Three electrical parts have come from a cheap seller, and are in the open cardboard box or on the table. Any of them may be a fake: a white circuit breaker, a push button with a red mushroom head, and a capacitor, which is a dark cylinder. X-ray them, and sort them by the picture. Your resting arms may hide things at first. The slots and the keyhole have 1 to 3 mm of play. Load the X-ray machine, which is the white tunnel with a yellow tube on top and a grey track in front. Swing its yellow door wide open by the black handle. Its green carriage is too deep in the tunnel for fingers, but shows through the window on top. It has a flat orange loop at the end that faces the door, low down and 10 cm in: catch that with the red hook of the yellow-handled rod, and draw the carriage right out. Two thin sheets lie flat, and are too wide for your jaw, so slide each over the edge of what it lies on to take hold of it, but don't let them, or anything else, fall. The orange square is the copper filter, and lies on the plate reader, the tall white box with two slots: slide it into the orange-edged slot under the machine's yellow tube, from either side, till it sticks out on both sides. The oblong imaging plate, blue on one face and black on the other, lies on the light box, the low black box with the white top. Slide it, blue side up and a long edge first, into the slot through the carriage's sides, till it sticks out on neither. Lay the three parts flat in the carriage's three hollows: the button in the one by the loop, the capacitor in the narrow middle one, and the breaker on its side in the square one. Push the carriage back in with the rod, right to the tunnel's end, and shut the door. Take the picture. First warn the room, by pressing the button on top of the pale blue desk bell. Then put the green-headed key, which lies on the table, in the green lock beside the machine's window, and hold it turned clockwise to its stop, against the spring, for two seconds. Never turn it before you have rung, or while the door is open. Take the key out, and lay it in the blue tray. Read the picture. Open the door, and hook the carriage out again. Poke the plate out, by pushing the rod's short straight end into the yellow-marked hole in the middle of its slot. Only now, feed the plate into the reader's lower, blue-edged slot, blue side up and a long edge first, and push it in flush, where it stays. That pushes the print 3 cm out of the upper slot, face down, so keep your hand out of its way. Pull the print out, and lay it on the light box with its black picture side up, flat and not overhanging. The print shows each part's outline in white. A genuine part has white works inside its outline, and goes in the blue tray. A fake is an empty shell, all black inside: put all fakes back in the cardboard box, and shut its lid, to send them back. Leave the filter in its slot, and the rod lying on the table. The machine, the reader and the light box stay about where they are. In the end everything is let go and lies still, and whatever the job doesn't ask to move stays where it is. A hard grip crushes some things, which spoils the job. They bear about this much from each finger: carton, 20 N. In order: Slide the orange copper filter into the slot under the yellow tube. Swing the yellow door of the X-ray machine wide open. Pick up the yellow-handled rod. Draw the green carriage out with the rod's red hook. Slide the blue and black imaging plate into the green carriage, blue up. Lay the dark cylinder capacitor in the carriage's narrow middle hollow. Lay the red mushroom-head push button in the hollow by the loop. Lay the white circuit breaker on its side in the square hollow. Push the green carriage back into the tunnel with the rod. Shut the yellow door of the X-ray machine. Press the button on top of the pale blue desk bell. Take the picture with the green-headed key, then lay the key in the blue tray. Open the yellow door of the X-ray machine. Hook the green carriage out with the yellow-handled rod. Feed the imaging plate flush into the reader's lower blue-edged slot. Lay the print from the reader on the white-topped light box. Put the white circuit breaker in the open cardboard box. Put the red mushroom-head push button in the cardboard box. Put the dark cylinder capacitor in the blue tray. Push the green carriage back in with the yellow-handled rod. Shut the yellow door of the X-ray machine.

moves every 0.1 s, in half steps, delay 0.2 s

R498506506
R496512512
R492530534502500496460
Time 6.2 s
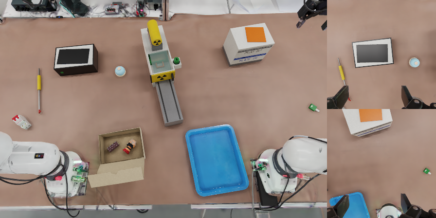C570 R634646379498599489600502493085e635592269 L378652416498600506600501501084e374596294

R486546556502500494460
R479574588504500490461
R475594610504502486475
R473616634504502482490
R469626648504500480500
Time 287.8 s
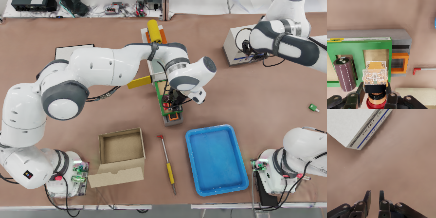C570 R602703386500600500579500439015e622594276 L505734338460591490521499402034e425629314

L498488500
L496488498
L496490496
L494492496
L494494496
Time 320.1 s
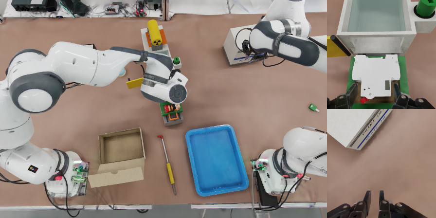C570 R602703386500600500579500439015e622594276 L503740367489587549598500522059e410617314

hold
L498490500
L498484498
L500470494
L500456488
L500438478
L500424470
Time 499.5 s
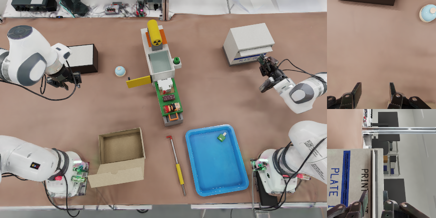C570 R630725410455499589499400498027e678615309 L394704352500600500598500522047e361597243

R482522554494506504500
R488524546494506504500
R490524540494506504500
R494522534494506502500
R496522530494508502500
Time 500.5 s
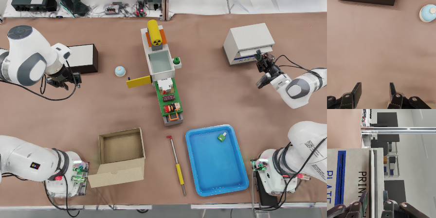C570 R628726417455499589500400499027e678618313 L394704352500600500598500522047e361597243

R500508508
R504504502
R506500498
R506498496500502498474
R506498496500502498474
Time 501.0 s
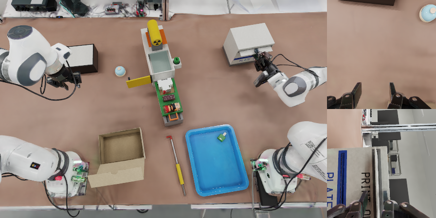C570 R626728419456499590502400500027e679620315 L394704352500600500598500522047e361597243

R504496496500500498474
R502496494502500498489
R502502494
R502502494
R502502494
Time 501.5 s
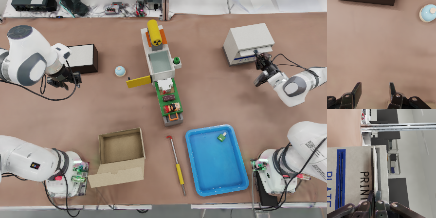C570 R627728420457499590502400499004e679620315 L394704352500600500598500522047e361597243

R502502494
R502502494
R502502494
R502502494
R502502494
R502502494
R502502494
R502502494
R502502494
R502502494
R502502494
R500502494
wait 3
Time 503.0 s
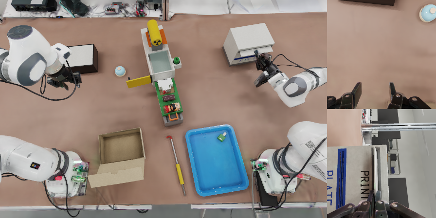C570 R627728419457499590501400499003e679620314 L394704352500600500598500522047e361597243

hold
R498500496 L500496500502504500500
R498500496 L500492500504510500500
R500500490 L498480502508524500488
R500498486 L498470500512536498488
R502498478 L496454500518550498488
R502496474 L496440496524562496500
R502496468 L496426492530576494500
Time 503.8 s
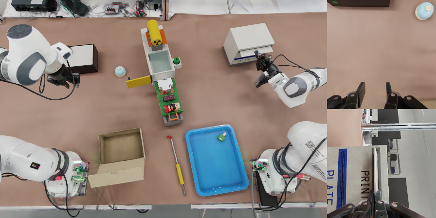C570 R628728418457499590501400500003e679619314 L394702353500600502600500507034e359598242

R502496464 L498418490534586494500
R504494460 L506420492538598496500
R504494458 L514426496540606500500
R502494456 L534444508544614506500
R502494454 L552460522548620510500
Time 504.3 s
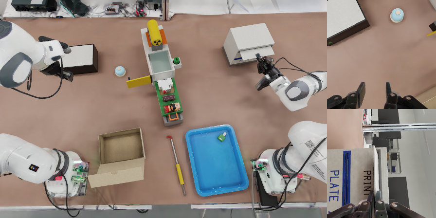C570 R629728412458500591501400500004e679618311 L392688356504598518589504455034e350604234

R500492454 L574480530552622516500
R498492454 L588494531552622522500
R500490454 L598502525554620528500
R500490456 L602502517554620532500
R500490454 L602500509556618538500
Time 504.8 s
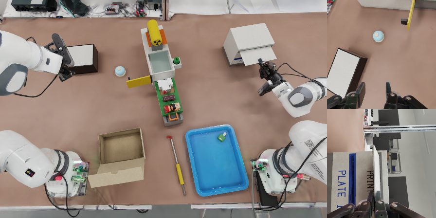C570 R631729404458500591501400500004e680616308 L401683364512591539531534411034e338609233

R502488454 L600498503556614542500
R500486464 L600498497558610546500
R500476478506496500497 L600500493558608552500e494490530
R498468496508496500497 L602502489558604556500e516478532
R494464506510496500497 L602506487558600560500
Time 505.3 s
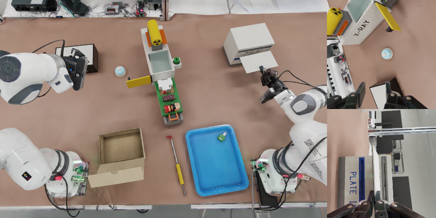C570 R632732394459504591500400504003e680614305 L417682367520578559456561434034e334609239

R494456512510494502497 L602508483556594562500
R492452512510494502497 L598510481556586566500
R492436512510494502497 L588510481554576564500
R492422510510494504497 L582506484552570562500e586458519
R492404508508496504497 L582504482550564562500e564468524
